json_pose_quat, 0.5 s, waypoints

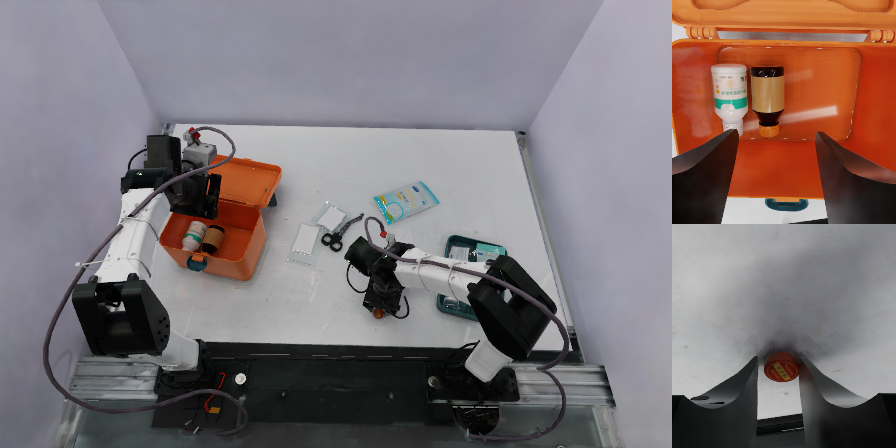R 170 -104 15, 16 -5 -99, -27 -96 1, 25. L 347 318 178, 52 -10 -85, -19 -98 0, 56. Camera -165 0 978, 51 1 -86, 2 -100 0
{"right": {"position": [0.170, -0.104, 0.015], "rotation": [0.015, 0.987, -0.136, 0.084], "gripper": 0.025}, "left": {"position": [0.347, 0.318, 0.178], "rotation": [0.026, 0.957, -0.094, 0.274], "gripper": 0.056}}

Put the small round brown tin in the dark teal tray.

{"right": {"position": [0.175, -0.145, 0.071], "rotation": [0.014, 0.988, -0.132, 0.079], "gripper": 0.012}, "left": {"position": [0.347, 0.319, 0.178], "rotation": [0.026, 0.956, -0.096, 0.275]}}
